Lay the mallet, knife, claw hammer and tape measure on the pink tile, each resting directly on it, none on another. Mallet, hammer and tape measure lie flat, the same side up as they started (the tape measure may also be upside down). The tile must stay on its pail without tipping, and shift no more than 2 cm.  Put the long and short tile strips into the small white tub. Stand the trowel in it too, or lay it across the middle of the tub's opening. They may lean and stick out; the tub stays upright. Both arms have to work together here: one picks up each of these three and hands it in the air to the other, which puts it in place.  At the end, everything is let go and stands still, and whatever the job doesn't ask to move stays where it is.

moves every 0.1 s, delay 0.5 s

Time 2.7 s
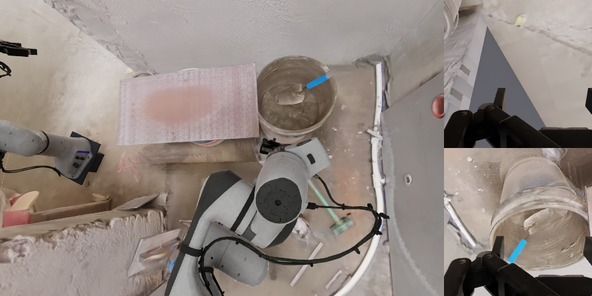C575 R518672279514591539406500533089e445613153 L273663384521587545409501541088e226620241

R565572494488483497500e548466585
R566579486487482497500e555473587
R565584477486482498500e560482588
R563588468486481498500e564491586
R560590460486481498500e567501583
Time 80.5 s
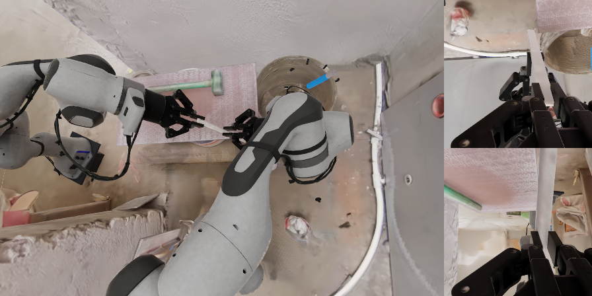C575 R467670292413547514484500401016e458593196 L455649293566574489515501599017e295605300

R496499499 L502500500
R496499499 L502500500
R496499499
R496499499
R496499499
R496499499
R496499499
R496499499
R496499499
R496499499
R496499499
R496499499
R496499499
R496499499500499501523
R496499499500499501523
R496499499500499501523
R501500500500500500514
R506499500500502501505 L497498498
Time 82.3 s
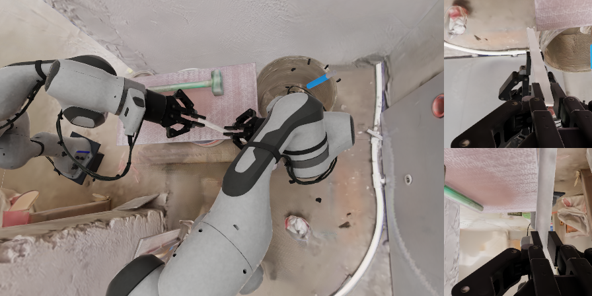C575 R468670292413547515484500401016e458593196 L456649293567574490515500599017e295605300

R508499500 L497495497
R507500500 L497496498
R506500500 L496497499
R504500500 L496499500
R502500500 L495500500
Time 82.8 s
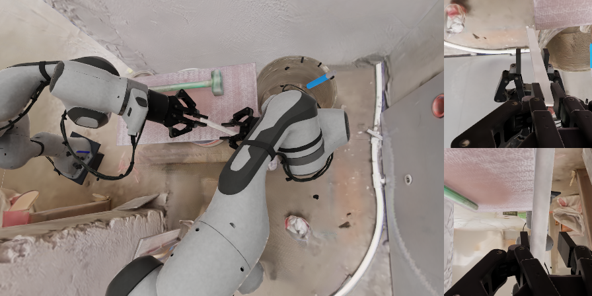C575 R465670292413547512487500401039e458593196 L457651294568573490515500599017e296606300

L496501500
L496500500
L497500500
L498500500
R509496500
